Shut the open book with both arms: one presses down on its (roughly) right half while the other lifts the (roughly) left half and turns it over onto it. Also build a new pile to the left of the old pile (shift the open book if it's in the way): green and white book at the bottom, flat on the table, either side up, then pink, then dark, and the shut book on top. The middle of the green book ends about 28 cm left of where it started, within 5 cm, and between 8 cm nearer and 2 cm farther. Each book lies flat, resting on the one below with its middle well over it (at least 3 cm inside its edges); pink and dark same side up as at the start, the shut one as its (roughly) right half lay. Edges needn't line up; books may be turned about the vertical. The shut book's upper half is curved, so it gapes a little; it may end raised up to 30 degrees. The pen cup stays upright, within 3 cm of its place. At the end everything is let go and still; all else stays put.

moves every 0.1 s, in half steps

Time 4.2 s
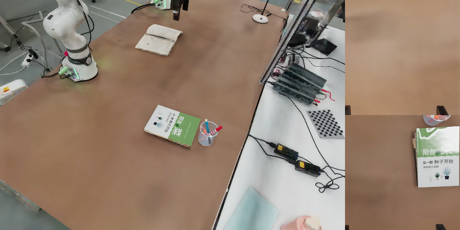C552 R516596441502600496462497408088e405553484 L638604648501600493445495416087e535556710

R494526530501488499500 L473520482506504500470
R488554560503476494500 L444542466513508501470
R483570577503472491500 L416562449520512499473
R481566573503474491500 L412566448521512498484
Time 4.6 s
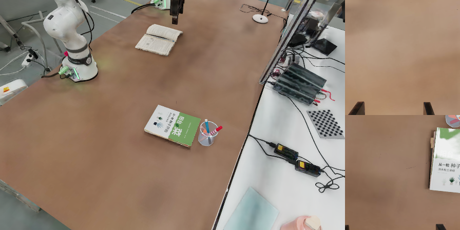C552 R514606453506600498478500402088e396551488 L626613640500600503440502420061e531555709

R484562567504474493500 L408566452520514497494
R488566568504474493500 L407566453521514495500
R484566570503474491500 L402564458520514494500
R482564571503474491500 L402564458520516491500
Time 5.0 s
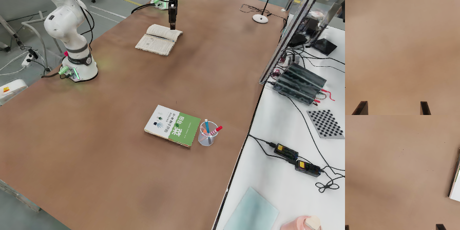C552 R511620468510599502498503400088e387551491 L605627630504598518431516429058e524554707

R482562571503472491500 L401562462518518490500
R484564570504472493500 L398562465517518488500
R487564570504474493500 L399560468515518487500
R487564570504474493500 L400562472515520487500
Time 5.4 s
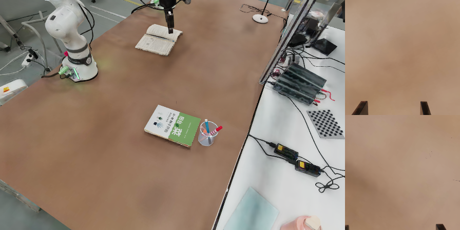C552 R508632481513599507516505401088e381551493 L586638623513595528424528441058e519553706

R485562571503474491500 L397560475515522484500
R484562570504474493500 L397560475514522483500
R484562570504474493500 L395558478509522481500
R487562570504472493500 L396558479509522481500
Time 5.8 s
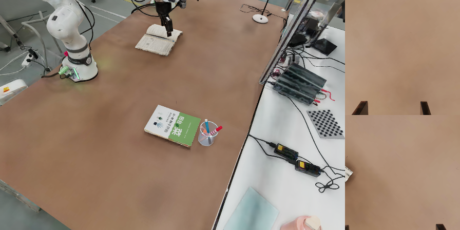C552 R505645496515598512536506407088e378551494 L563651618529589534420542458058e514553704

R487562570503472491500 L395560483509526481500
R485562571504474493500 L393560485506526481500
R487564570504474493500 L394558488504526481500
R489564570504474493500 L394556491505528480500
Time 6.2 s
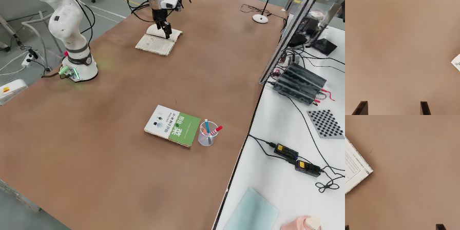C552 R501658511517597518555506417088e379551493 L540663615547582531420555477058e510554701

R488564571504474493500 L392558492502530480500
R487564573504474493500 L391560496502530480500
R488564571504474493500 L394556502499532480500
R488564571504472493500 L391556502498534482500
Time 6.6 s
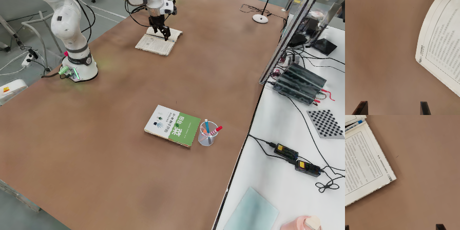C552 R498673528517596524573504432088e387551494 L513677614566573517426567499058e506557691

R488562571504472493500 L391558505497536483500
R488562571504474493500 L394556508497536483500
R488564571504474493500 L394556510495536482500
R488564571504474493500 L391558513494538483500
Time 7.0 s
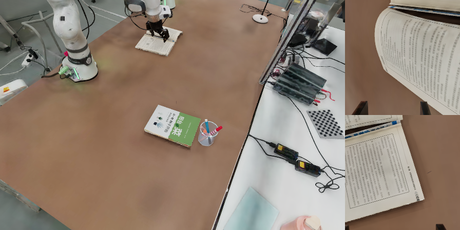C552 R494687543516594530585502448088e398552498 L490689616576565495437576517058e500563681

R491556563503476494500 L397554513493538487500
R493548557503480494500 L404550514494536489500
R494542550504482496500 L432534511494526492500
R494542550504482496500 L451526506496518493500
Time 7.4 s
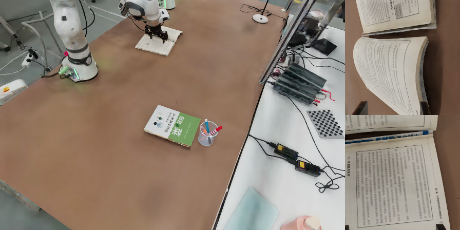C552 R492697555514593534593500462088e408555503 L471698620577558474448581527058e491570673

R498526528503490497500 L480510498498508496500
R503506508 L496504496
R501494499 L503500497
R499496499
